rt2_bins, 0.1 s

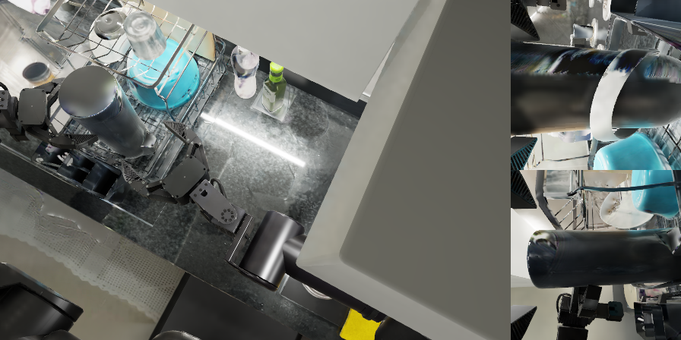R 331 333 303, 24 97 -6, -97 25 5, 103. L 353 460 230, 52 -80 -31, 84 54 0, 103. Camera 216 15 1012, 22 12 -97, 47 -88 0

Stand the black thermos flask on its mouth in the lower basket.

0 128 128 128 128 128 128 0 128 128 128 128 128 128 101
